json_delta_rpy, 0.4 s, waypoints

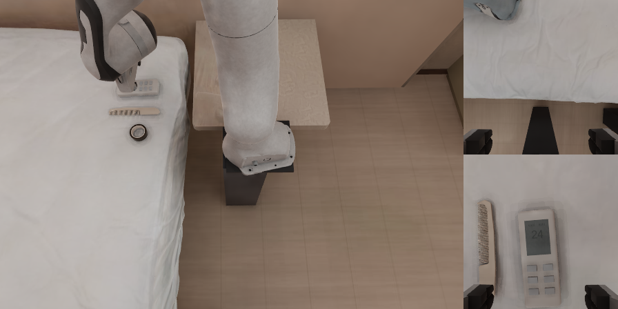R 337 -540 147, 0 4 -100, -3 -100 -4, 75. L 320 331 361, -2 0 -100, 3 -100 0, 78. Camera 47 38 936, -1 -36 -93, -100 1 0

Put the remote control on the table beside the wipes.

{"right": {"position": {"x": 12.8, "y": 2.9, "z": -66.9}, "rotation": {"roll": -1.9, "pitch": 0.2, "yaw": 4.4}, "grip": 0.99}}
